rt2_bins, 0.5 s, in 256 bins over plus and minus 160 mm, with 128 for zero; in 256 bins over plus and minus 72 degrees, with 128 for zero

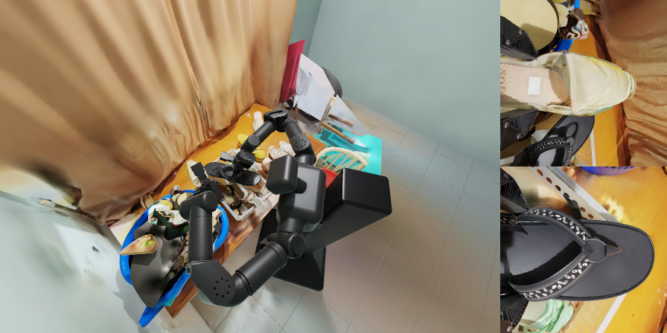R 388 -150 192, 40 5 -92, 11 -99 0, 94. L 444 48 381, 49 -37 -79, -60 -80 1, 63. Camera 95 383 1259, 16 -50 -85, -95 -30 0

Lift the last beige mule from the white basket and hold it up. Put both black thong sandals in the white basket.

0 128 128 92 128 128 129 130 128 128 128 128 128 128 197
